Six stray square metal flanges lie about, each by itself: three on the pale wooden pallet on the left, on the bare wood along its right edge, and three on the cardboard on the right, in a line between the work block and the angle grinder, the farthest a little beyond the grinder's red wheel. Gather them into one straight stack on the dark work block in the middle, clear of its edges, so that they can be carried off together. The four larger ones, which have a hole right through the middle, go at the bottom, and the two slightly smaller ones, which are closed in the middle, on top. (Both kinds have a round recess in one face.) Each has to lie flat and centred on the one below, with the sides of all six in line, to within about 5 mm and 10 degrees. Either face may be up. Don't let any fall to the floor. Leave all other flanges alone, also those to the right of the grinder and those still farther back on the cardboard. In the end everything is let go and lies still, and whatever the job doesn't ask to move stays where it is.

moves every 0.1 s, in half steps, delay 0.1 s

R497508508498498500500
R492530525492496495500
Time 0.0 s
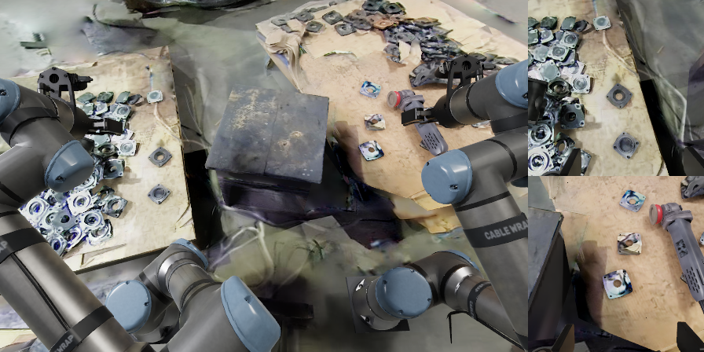C561 R595649373498588548600500504087 L396650364500588548600499503088

R485566555483490492500
R480612584471484487500
R478660608461478486500
R478704620453472485500
R484740621447470487500
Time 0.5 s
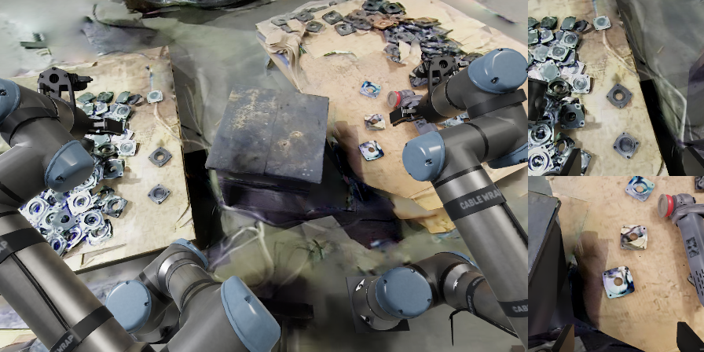C561 R592661382499592539599496510087 L396650364500588548600499503088

R491696592459476490500
R498710580457476492500
R504714565458476496500
R507720555456476498500
R510708541460478500500
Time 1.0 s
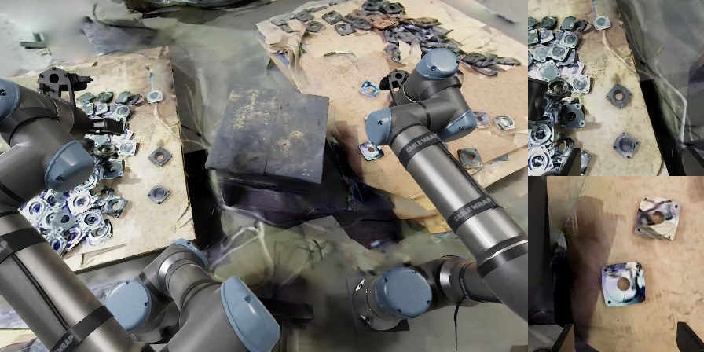C561 R591692396501599516597495525087 L396650364500588548600499503088

R509666527468484501500
R509612515480490500500
R505566509488494501500
R504536504494496501500
R502518502
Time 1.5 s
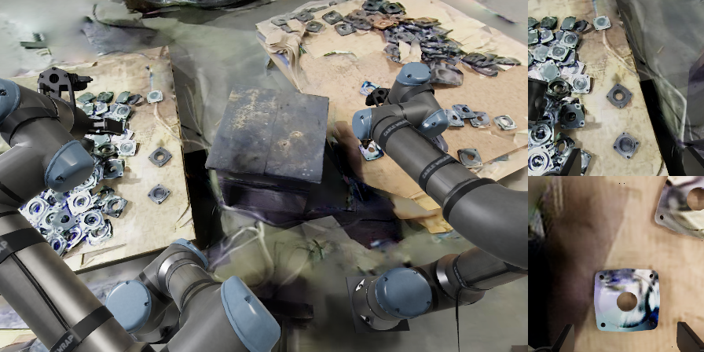C561 R592715400500600501594499533087 L396650364500588548600499503088

R500508500
hold
hold
hold
hold
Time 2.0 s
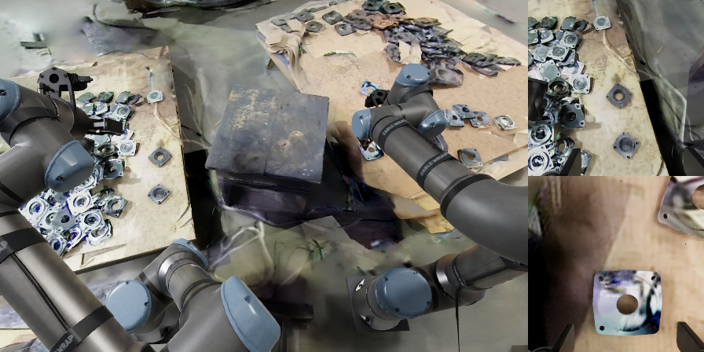C561 R592717401500600500594500534087 L396650364500588548600499503088

R501508506
R501514510
R503524512
R503528512
R503532510
R501536508
R501536506
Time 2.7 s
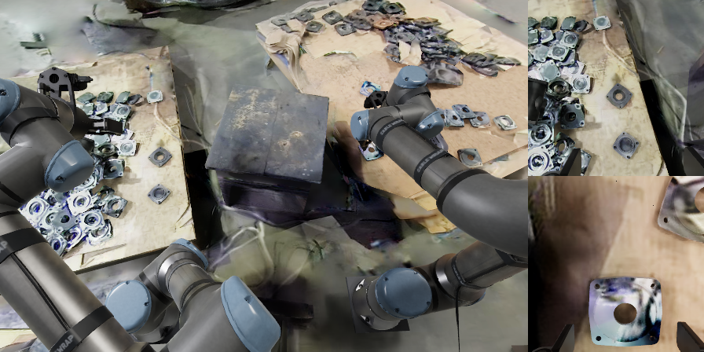C561 R593720402500600500594500534087 L396650364500588548600499503088

R500538504
R500536502
R500534500
R500530500
R500524500
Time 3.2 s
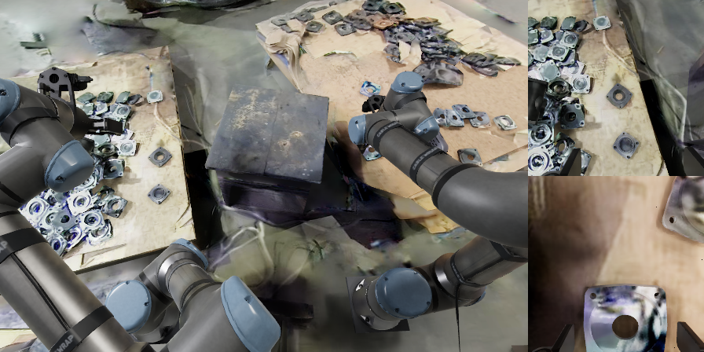C561 R593725403500600500594500534087 L396650364500588548600499503088

R500518500
R500512500
R500508500
R500504500
hold
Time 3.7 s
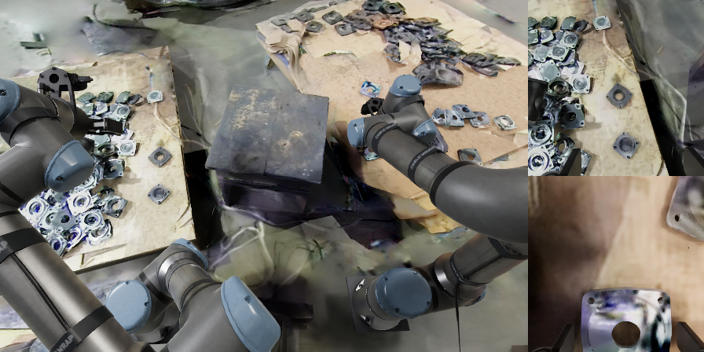C561 R593728403500600500594500534087 L396650364500588548600499503088

hold
R500500500500502498465
R500498500500502498465
R500498500500502498465
hold
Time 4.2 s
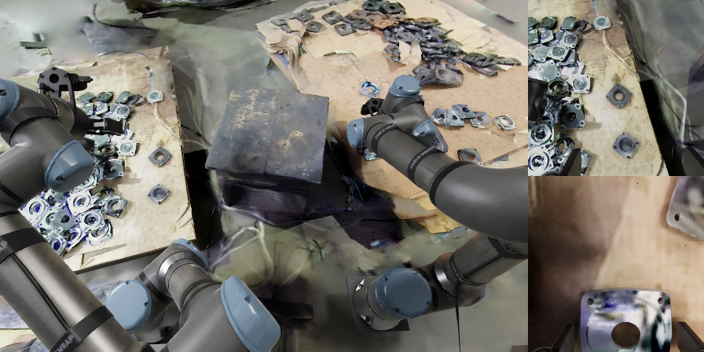C561 R593728403500600500594500533082 L396650364500588548600499503088

R500492498500500500477
R500486498500500500477
R500476500500500500477
R502468502
R504462502
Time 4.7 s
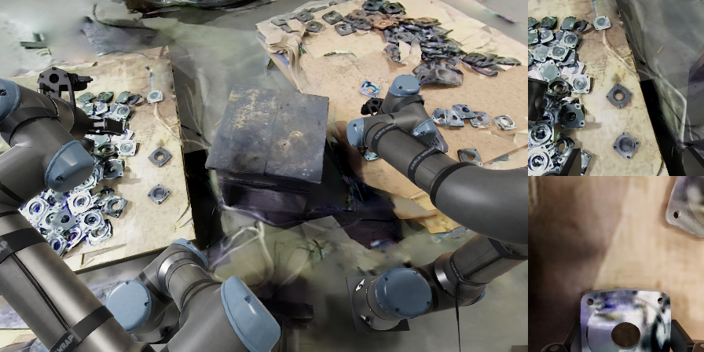C561 R593727402501600499594500533076 L396650364500588548600499503088

R506460503
R508458503
R510458503
R510468503
R508476503
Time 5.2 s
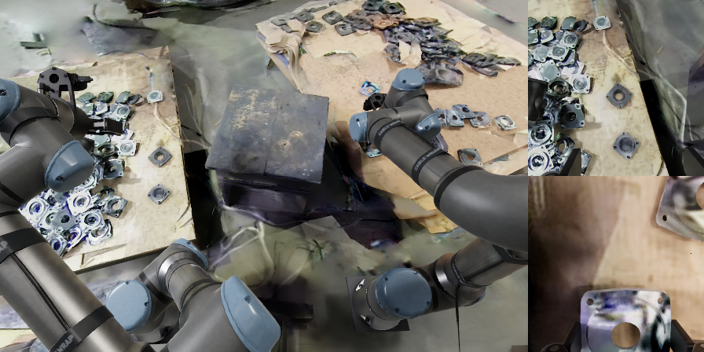C561 R593722402501600499595499533076 L396650364500588548600499503088

R504486502
R502490502
R502494502
R502496502
R502496502
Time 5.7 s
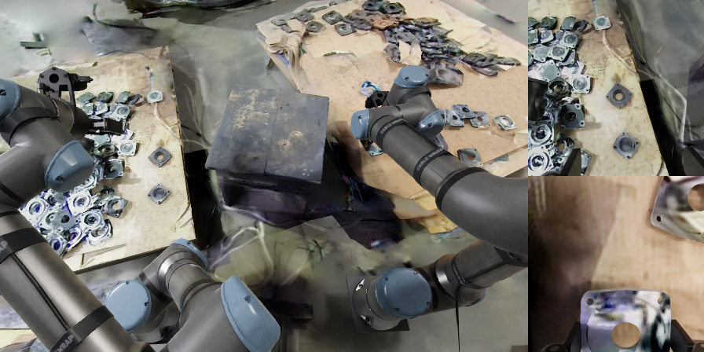C561 R594720402501600499595499533076 L396650364500588548600499503088

hold
hold
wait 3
R483490506500496500490
R439456524500490500490
R375406542500480500490
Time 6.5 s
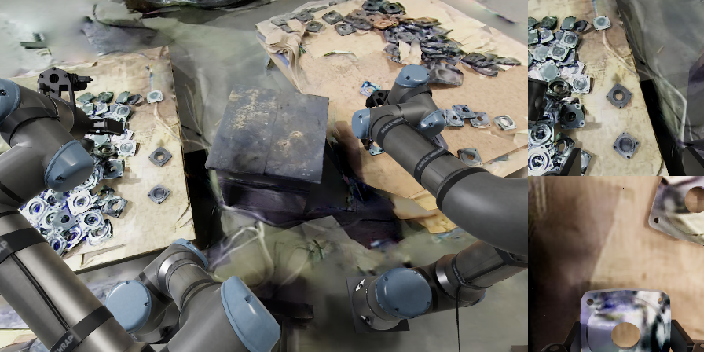C561 R594719403501600500594500533076 L396650364500588548600499503088

R306352550500470500490
R329368542500474500490
R288334528500468500490
R340374513500476500490
R309346498500470500490
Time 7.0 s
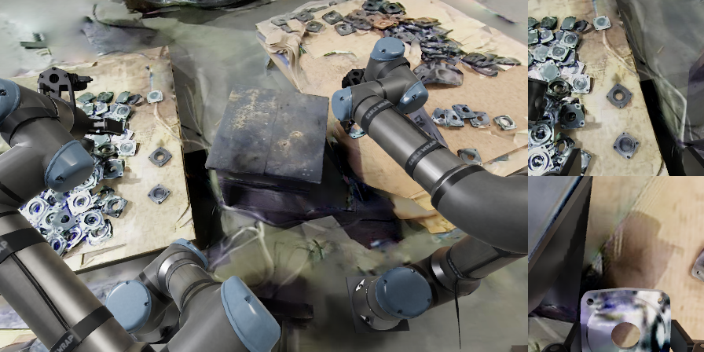C561 R571701409500600500589500545076 L396650364500588548600499503088

R295328476500468500490
R334360476500474500490
R339360463500474500490
R375390464500480500490
R412422472500486500490
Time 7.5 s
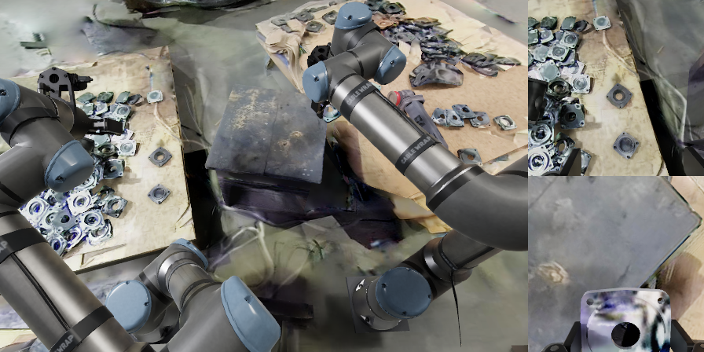C561 R544679407500600500582500557076 L396650364500588548600499503088

R446450481500492500490
R471474489
R486488495
R492494497
R496498498
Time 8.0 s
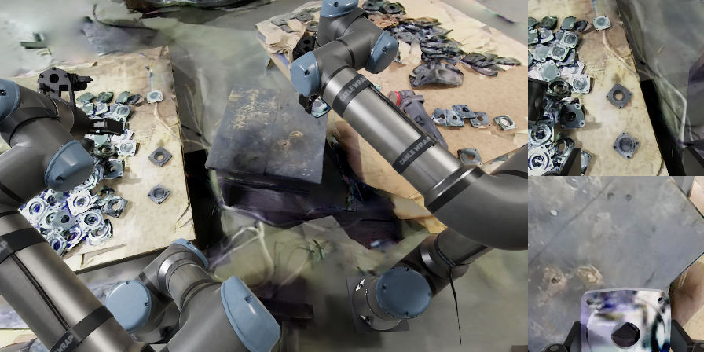C561 R536671405500600500579500561076 L396650364500588548600499503088

hold
hold
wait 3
R433544510
R304630513
R308628514
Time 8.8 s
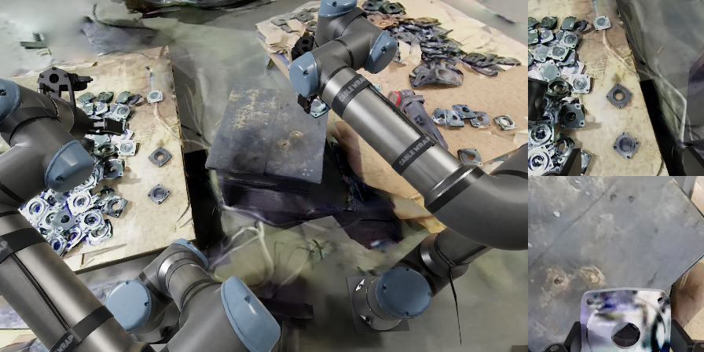C561 R533672405500600500579500561076 L396650364500588548600499503088

R269658502
R330620496
R382584493
R432550494
R466526497
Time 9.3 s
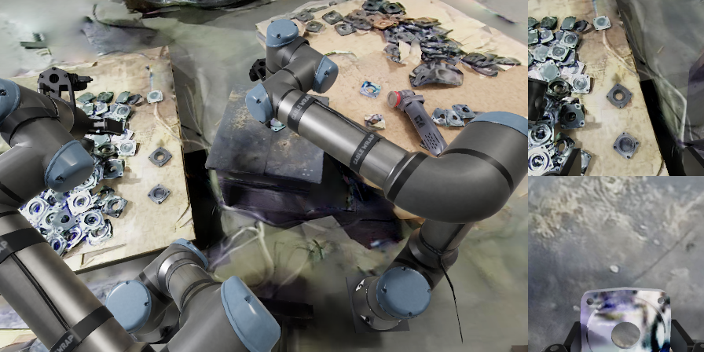C561 R505691406500600500579500561076 L396650364500588548600499503088

R486512499
hold
R510494501
R514492501
R514490501
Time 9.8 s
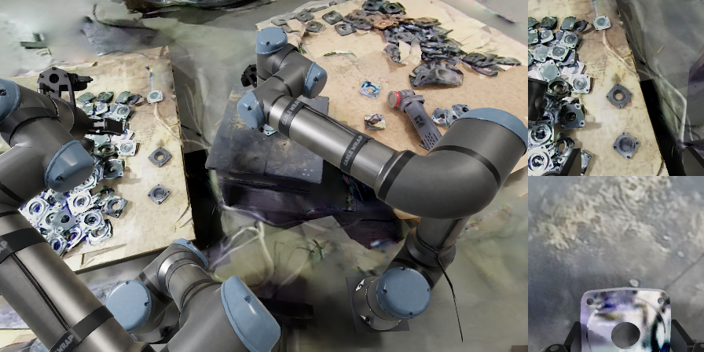C561 R500694405501600500579500561076 L396650364500588548600499503088

R512490501
R508492501
R504496500
hold
hold
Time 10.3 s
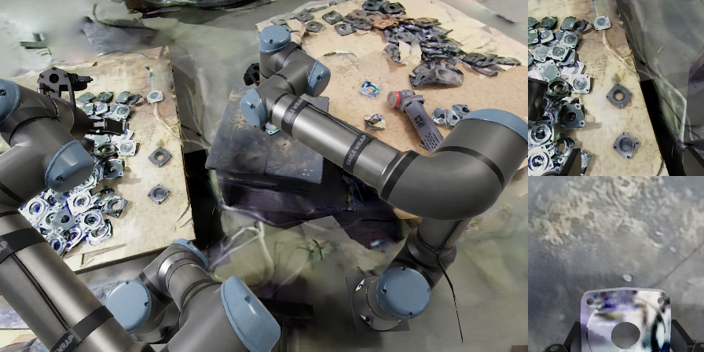C561 R502693405501600500579500561076 L396650364500588548600499503088

R496502500
R496502500
R493508505
R489514509
R489522511
R491528511
R493532509
R495534506
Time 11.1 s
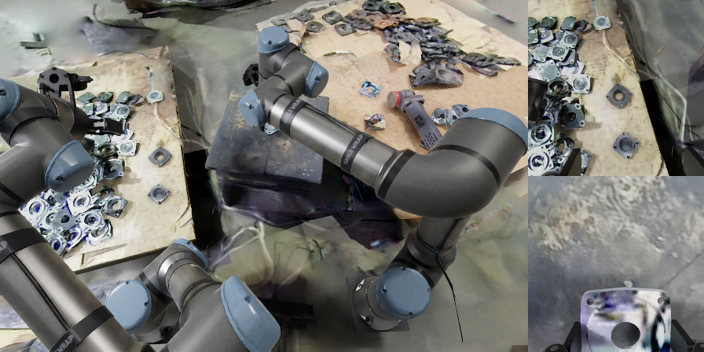C561 R501695406500600500579500561076 L396650364500588548600499503088

R498536504
R500536502
R500532500
R502528500
R502520500
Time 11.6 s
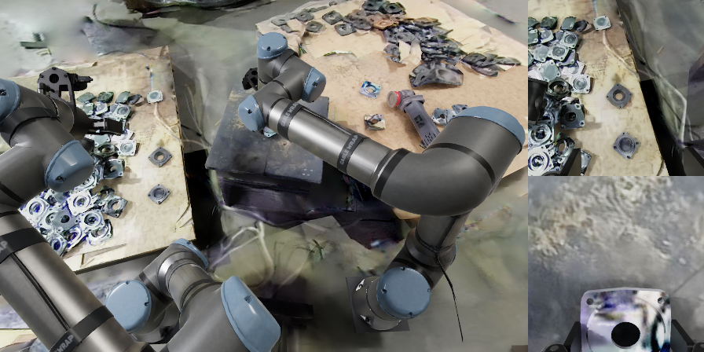C561 R501699407500600500579500561076 L396650364500588548600499503088

R502516500
R502512500
R502508500
R502506500
R502504500
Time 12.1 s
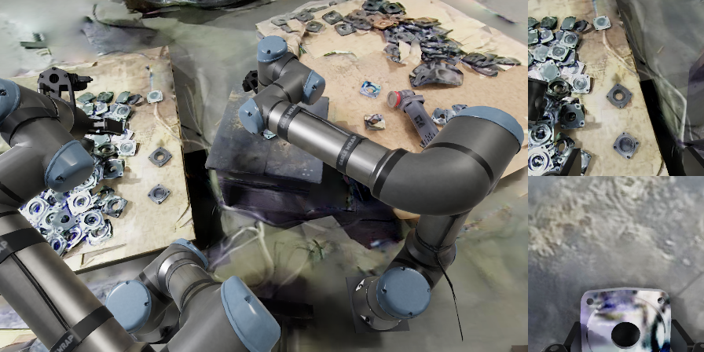C561 R501701407500600500579500561076 L396650364500588548600499503088

R500504500500498500514
R500502500500498500512
R500500500500498500512
R500498500500500500512
R500492500500500500509
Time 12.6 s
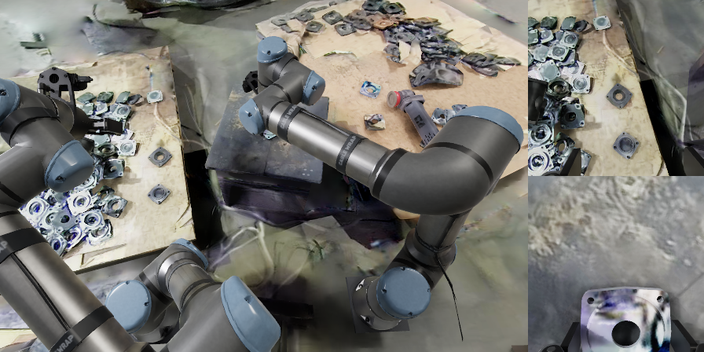C561 R501702407500600500579500562083 L396650364500588548600499503088

R500486500
R500474500
R500464500
R502456500
R504452500
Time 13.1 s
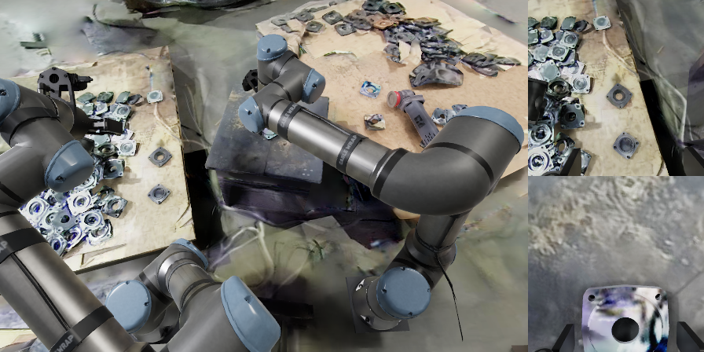C561 R501700407501600500579500562087 L396650364500588548600499503088

R506450501
R508450501
R506460501
R504472500
R502482500
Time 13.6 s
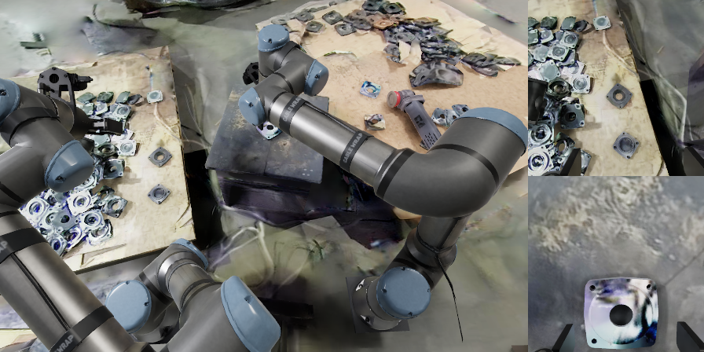C561 R502693407501600500579500562087 L396650364500588548600499503088

R500488500
R500492500
R500494500
hold
hold
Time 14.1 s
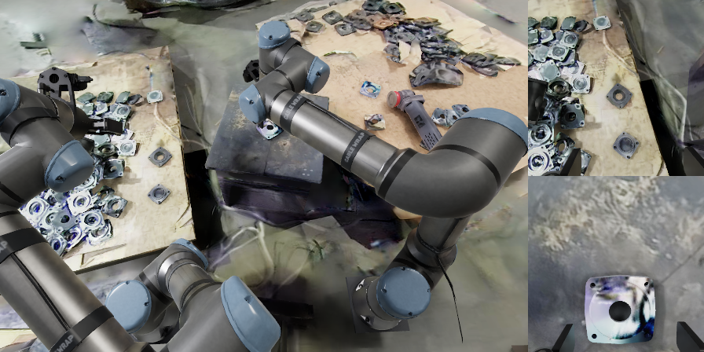C561 R502692407500600500579500562087 L396650364500588548600499503088

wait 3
R503502506
R516504526500496500500
R535504556500492500500
R560508592500488500500
R590512627500482500500
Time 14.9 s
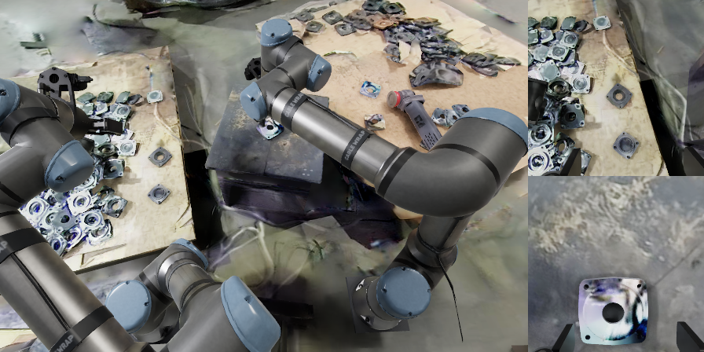C561 R504691410500600500578500563087 L396650364500588548600499503088

R622518658500478500500
R655524684500474500500
R690530701498470500500
R656526658498476500500
R682532658498474500500
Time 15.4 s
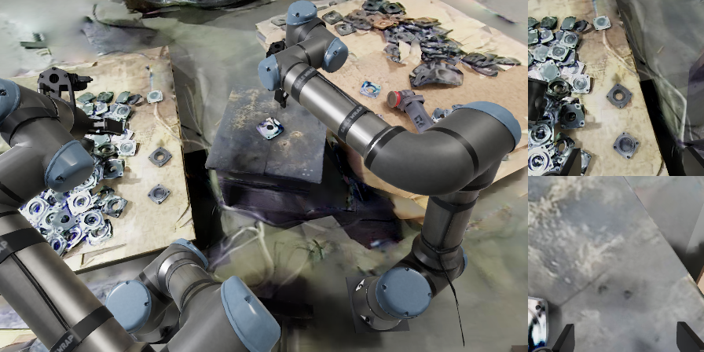C561 R522694433500600500570500571087 L396650364500588548600499503088

R708536658500474500500
R669532623500480500500
R701538628500476500500
R725542624500474500500
R684536596500480500500
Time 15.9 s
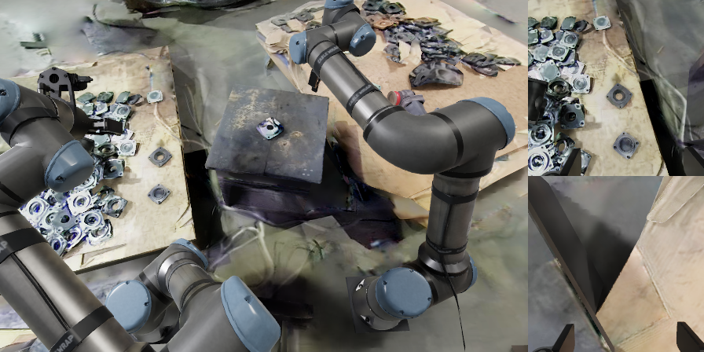C561 R550698455500600500561500579087 L396650364500588548600499503088

R706540596500478500500
R717544587498478500500
R729546580498478500500
R725546568498478500500
R698542553500480500500
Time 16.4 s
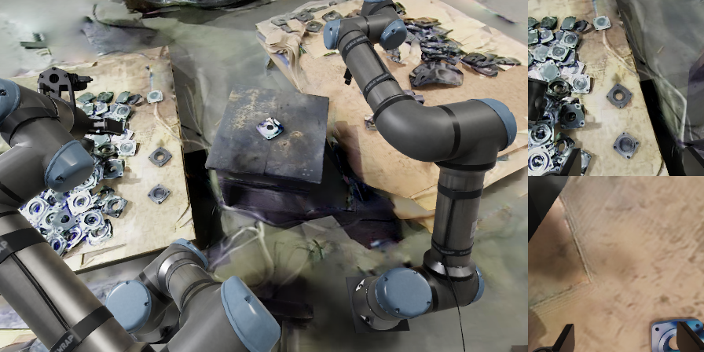C561 R581704470500600500552500586087 L396650364500588548600499503088

R651534537500486500500
R598524521500490500500
R557516511
R530512505
R514508501
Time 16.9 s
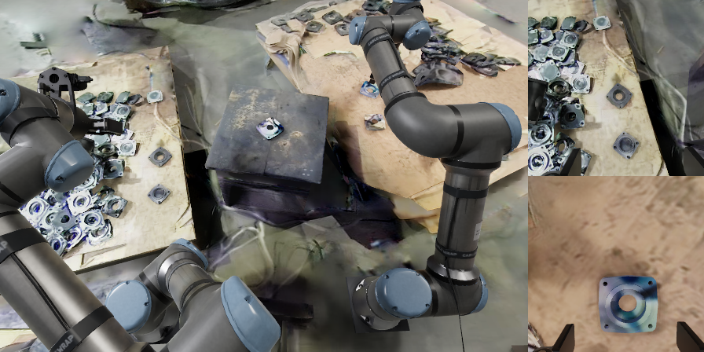C561 R602708475500600500545500589087 L396650364500588548600499503088

R506506501
R502504500
hold
hold
hold
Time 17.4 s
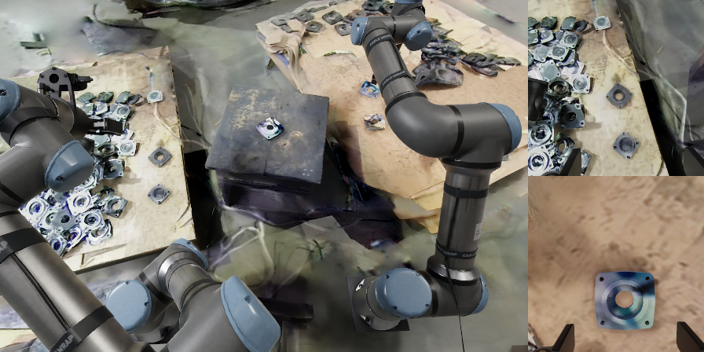C561 R604709476500600500545500589087 L396650364500588548600499503088

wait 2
R498510502
R500520504
R500530504
R502538504
R502540504
R502542504
R502542502
R502544502
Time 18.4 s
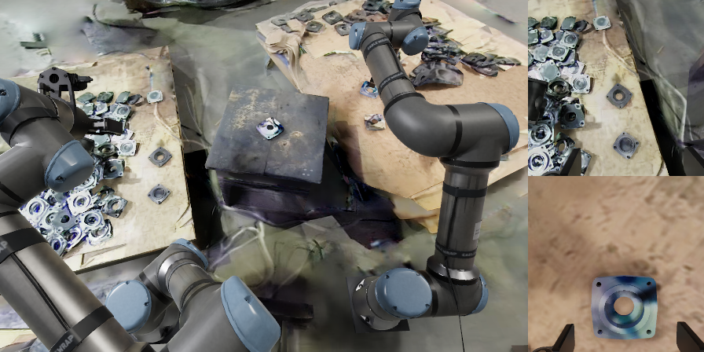C561 R604714476500600500545500589087 L396650364500588548600499503088

R500544502
R500544502
R500544500
R502544500
R502542500
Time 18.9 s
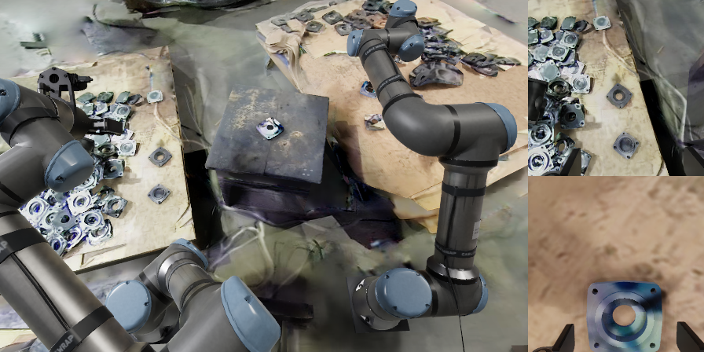C561 R604720476500600500545500589087 L396650364500588548600499503088

R502540500
R502532500
R500526500
R500520500
R500514500
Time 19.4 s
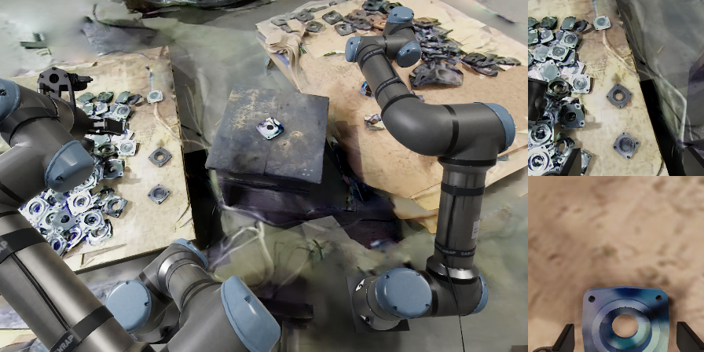C561 R604725476500600500545500589087 L396650364500588548600499503088

R502510500
R502506500
R502504500
hold
R500502498500500500465
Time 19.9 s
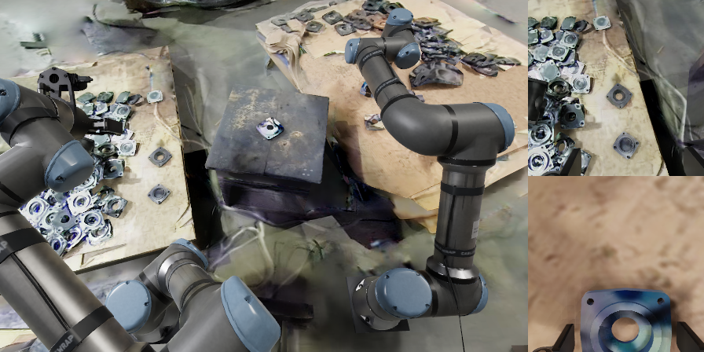C561 R604726477500600500545500589087 L396650364500588548600499503088

R500500498500500500465
R500498498500500500465
R500496500
R500488500500500500477
R500484500500500500477
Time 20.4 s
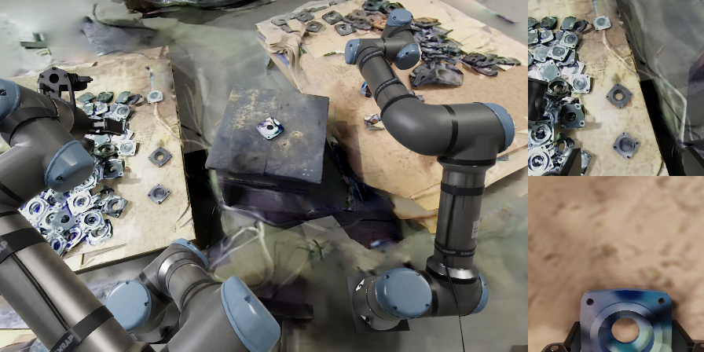C561 R604727476500600500545500589076 L396650364500588548600499503088

R500472500500500500477
R500462502
R500454502
R498450502
R498448502
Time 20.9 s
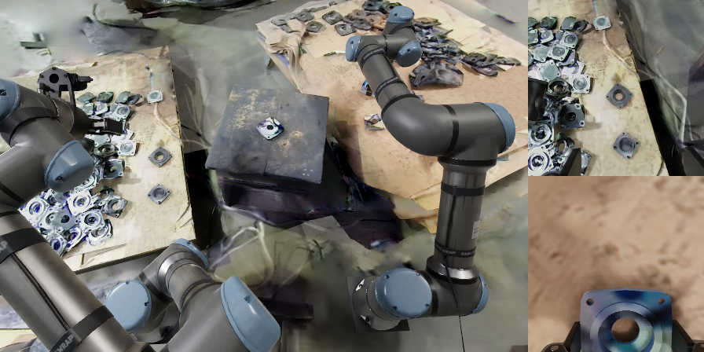C561 R604724476500600499545501589076 L396650364500588548600499503088

R498446500
R496446500
R496446500
R494446499
R494446499
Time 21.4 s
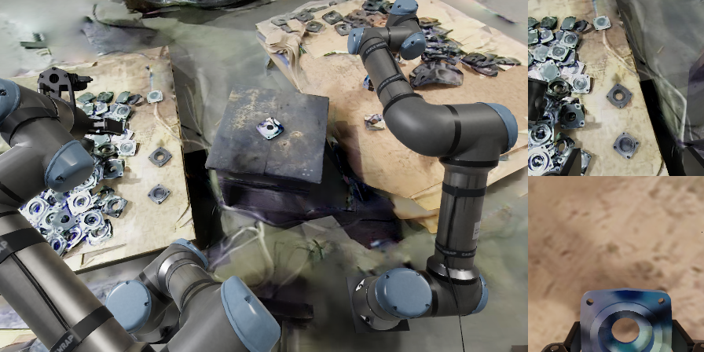C561 R604717476500600499545501589076 L396650364500588548600499503088

R492446497
R492446497
R492446497
R490446497
R492458497
